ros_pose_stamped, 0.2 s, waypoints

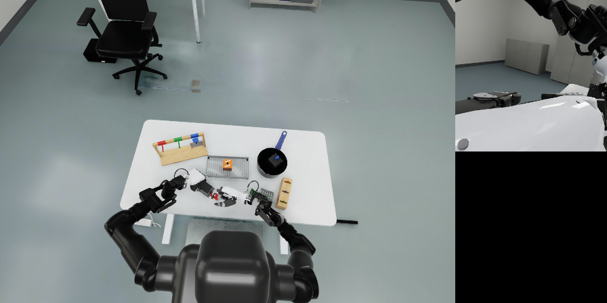R 299 79 84, -55 83 8, 83 53 14, 24, tips -54 115 196, -56 176 187, -63 128 153, -84 130 144, -104 131 134. L 404 159 -12, -24 -43 -87, 87 -50 1, 48, tips 39 118 193, 42 189 193, 56 130 159, 76 134 150, 96 137 141. Camera 67 10 1147, 43 2 -90, 7 -100 2
right_pose: {position: {x: 0.2993, y: 0.0788, z: 0.0843}, orientation: {x: -0.281, y: -0.617, z: -0.393, w: 0.621}}
right_gripper: {position: 0.0242}
right_thumb: {thumb_x: -0.0538, thumb_y: 0.1149, thumb_z: 0.1963}
right_index: {index_x: -0.0556, index_y: 0.1760, index_z: 0.1872}
right_middle: {middle_x: -0.0635, middle_y: 0.1282, middle_z: 0.1525}
right_ring: {ring_x: -0.0839, ring_y: 0.1304, ring_z: 0.1441}
right_little: {little_x: -0.1035, little_y: 0.1309, little_z: 0.1338}
left_pose: {position: {x: 0.4044, y: 0.1592, z: -0.0118}, orientation: {x: 0.836, y: 0.484, z: -0.221, w: 0.131}}
left_gripper: {position: 0.0485}
left_thumb: {thumb_x: 0.0387, thumb_y: 0.1176, thumb_z: 0.1934}
left_index: {index_x: 0.0420, index_y: 0.1893, index_z: 0.1925}
left_middle: {middle_x: 0.0556, middle_y: 0.1304, middle_z: 0.1589}
left_ring: {ring_x: 0.0757, ring_y: 0.1344, ring_z: 0.1500}
left_little: {little_x: 0.0955, little_y: 0.1373, little_z: 0.1407}

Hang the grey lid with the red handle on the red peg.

right_pose: {position: {x: 0.2978, y: 0.0988, z: 0.0443}, orientation: {x: -0.259, y: -0.757, z: -0.271, w: 0.536}}
right_gripper: {position: 0.0296}
right_thumb: {thumb_x: -0.0538, thumb_y: 0.1160, thumb_z: 0.1962}
right_index: {index_x: -0.0557, index_y: 0.1753, index_z: 0.1873}
left_pose: {position: {x: 0.4030, y: 0.1583, z: -0.0139}, orientation: {x: 0.836, y: 0.484, z: -0.223, w: 0.129}}
left_gripper: {position: 0.0000}
left_thumb: {thumb_x: 0.0387, thumb_y: 0.1175, thumb_z: 0.1934}
left_index: {index_x: 0.0421, index_y: 0.1891, index_z: 0.1926}
